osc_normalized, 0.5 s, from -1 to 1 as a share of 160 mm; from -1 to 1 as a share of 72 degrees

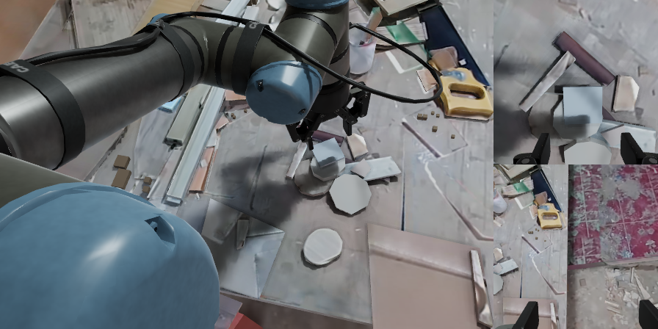R 372 -321 430, 47 2 -88, 1 -100 -2, 88. L 498 49 104, -1 -8 -100, 53 -85 6, 66. Camera 77 -2 767, 44 23 -86, 25 -96 -13

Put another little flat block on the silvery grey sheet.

[0.000, 0.000, 0.000, 0.000, 0.000, 0.000, -1.00, 0.038, -0.001, -0.330, -0.001, 0.002, 0.000, -0.51]
